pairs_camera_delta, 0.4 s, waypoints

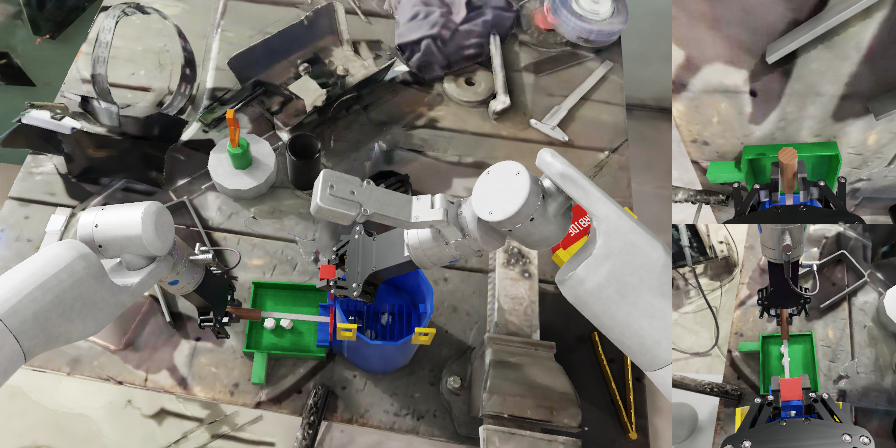R -7 60 721, -71 29 64, 5 -89 46, 18. L -150 124 865, 29 46 84, 6 -88 46, 15. Camera 879, 0 -46 -89

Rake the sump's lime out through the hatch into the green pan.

R: position x=+0 y=+0 z=+0 grip=-18 | L: position x=+34 y=+6 z=+1 rotation rx=-0.2 ry=+0.6 rz=-0.4 grip=-15
